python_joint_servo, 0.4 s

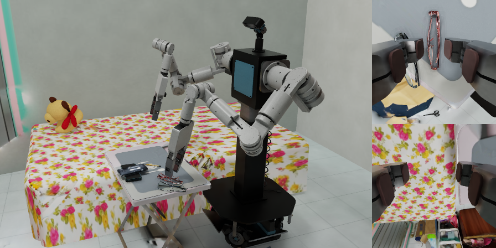R joints 160 -66 57 94 -130 128 -132, 497 -409 155, 26 -5 -97, 19 98 0, 101. L joints -136 -79 146 -102 -43 102 -19, 562 182 51, 17 -19 -97, -75 -66 -1, 51. Camera 1028 1678 881, -32 -88 -34, -94 34 0
right.servo_j([2.788, -1.155, 0.991, 1.645, -2.261, 2.237, -2.302])
right.gripper.move(0.101)
left.servo_j([-2.374, -1.375, 2.545, -1.782, -0.756, 1.773, -0.327])
left.gripper.move(0.051)

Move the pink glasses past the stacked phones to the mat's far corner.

left.servo_j([-2.361, -1.382, 2.550, -1.764, -0.734, 1.757, -0.332])
